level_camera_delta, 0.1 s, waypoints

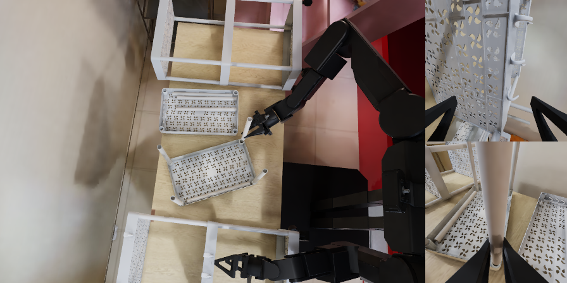R 131 1160 341, -83 33 -46, -49 -2 87, 15. L 40 1095 -115, -92 38 10, -38 -92 3, 99. Camera 1285, 0 97 26, 100 0 0

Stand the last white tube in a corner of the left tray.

R498510502497502503485
